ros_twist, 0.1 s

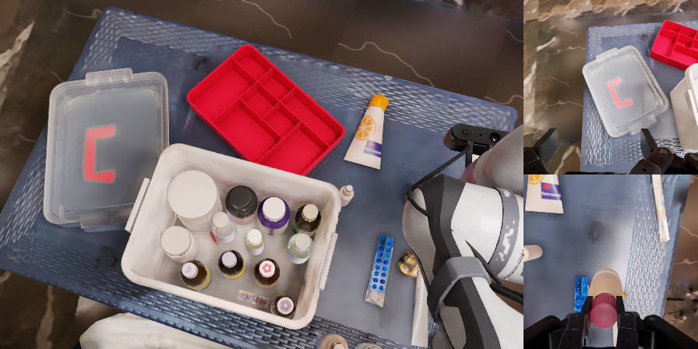R 567 -333 189, 2 -2 -100, 10 -99 2, 28. L 351 401 397, 50 -1 -86, -3 -100 -1, 88. Camera 297 -89 999, 29 9 -95, 31 -95 0

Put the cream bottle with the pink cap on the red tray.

right_twist: {linear: {x: 0.001, y: -0.003, z: -0.003}, angular: {x: 0.00, y: 0.00, z: 0.00}}
right_gripper: {position: 0.000}
left_twist: {linear: {x: 0.000, y: 0.000, z: 0.000}, angular: {x: 0.00, y: 0.00, z: 0.00}}
left_gripper: {position: 0.088}
